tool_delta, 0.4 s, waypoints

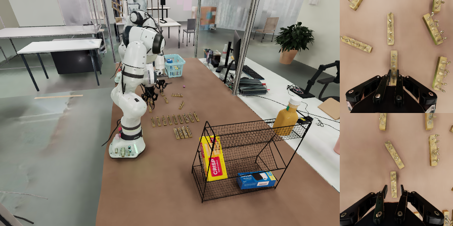R -163 813 1321, 0 100 0, 99 0 13, 46. L -81 847 1609, 4 99 -17, -97 0 -23, 22. Camera 865, 0 57 82, 100 0 0

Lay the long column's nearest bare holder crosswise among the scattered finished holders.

R498499500500500500501 L500500500500500500478
